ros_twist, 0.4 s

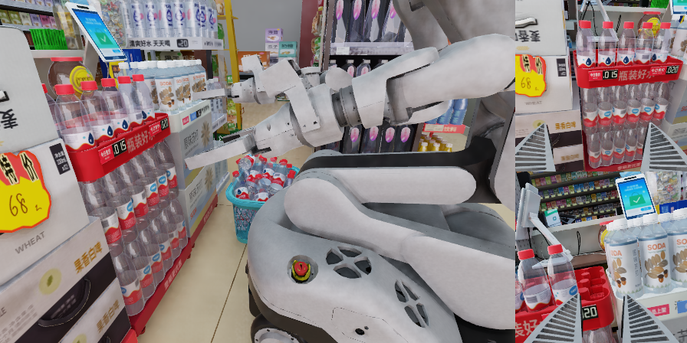R 560 -86 655, 98 15 -14, 13 -98 -18, 51. L 337 253 613, 92 -2 -38, -2 -100 1, 119. Camera 88 673 782, 32 -86 -40, -94 -35 0

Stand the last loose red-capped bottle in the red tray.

right_twist: {linear: {x: -0.112, y: -0.184, z: -0.145}, angular: {x: 0.35, y: 0.18, z: -0.35}}
right_gripper: {position: 0.044}
left_twist: {linear: {x: 0.000, y: 0.000, z: 0.000}, angular: {x: 0.00, y: 0.00, z: 0.00}}
left_gripper: {position: 0.119}
